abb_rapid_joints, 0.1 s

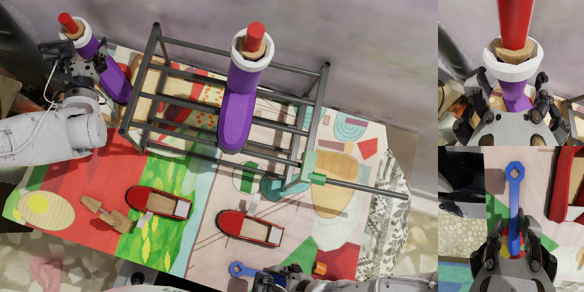R joints -167 61 94 -122 -34 20 -5, 141 -174 28, -3 46 -89, 100 7 0, 41. L joints 22 -43 27 -74 -45 29 61, 547 451 144, 90 40 -16, 41 -91 4, 93. Camera 221 -5 960, 21 7 -98, 30 -95 0
T_ROB_R: MoveAbsJ [-166.9,60.8,93.7,-121.8,-33.8,20.2,-4.6], vmax, fine, tool0;
T_ROB_R: g_MoveTo 40.8;
T_ROB_L: MoveAbsJ [22.5,-42.9,27.2,-73.7,-45.5,28.8,61.5], vmax, fine, tool0;
T_ROB_L: g_MoveTo 93.1;

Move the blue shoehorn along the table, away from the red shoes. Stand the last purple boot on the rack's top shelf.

T_ROB_R: MoveAbsJ [-168.5,61.2,94.8,-120.6,-33.4,20.4,-4.4], vmax, fine, tool0;
T_ROB_R: g_MoveTo 40.1;
T_ROB_L: MoveAbsJ [22.4,-43.7,27.2,-72.0,-45.3,28.2,60.6], vmax, fine, tool0;
T_ROB_L: g_MoveTo 93.7;
